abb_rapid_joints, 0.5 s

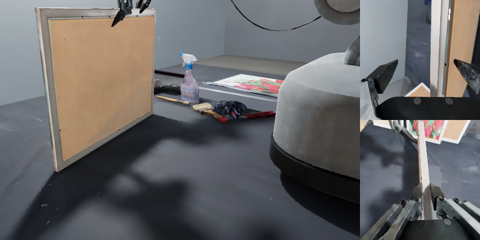R joints 17 70 -64 72 43 -18 -51, 516 140 382, -8 67 -74, 98 20 8, 14. L joints 111 38 -37 -122 -52 25 -25, 507 299 375, 72 -3 -69, -69 -14 -71, 99. Camera -171 845 383, 56 -75 -36, -80 -60 0
T_ROB_R: MoveAbsJ [17.0,69.7,-63.7,71.5,43.2,-18.0,-50.7], vmax, fine, tool0;
T_ROB_R: g_MoveTo 14.3;
T_ROB_L: MoveAbsJ [111.5,38.0,-37.1,-121.6,-52.1,24.7,-24.6], vmax, fine, tool0;
T_ROB_L: g_MoveTo 98.8;

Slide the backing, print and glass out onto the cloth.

T_ROB_R: MoveAbsJ [16.0,70.2,-62.2,70.4,42.0,-18.4,-52.4], vmax, fine, tool0;
T_ROB_R: g_MoveTo 0.0;
T_ROB_L: MoveAbsJ [110.8,37.6,-32.7,-127.6,-52.9,25.6,-31.1], vmax, fine, tool0;
T_ROB_L: g_MoveTo 99.3;
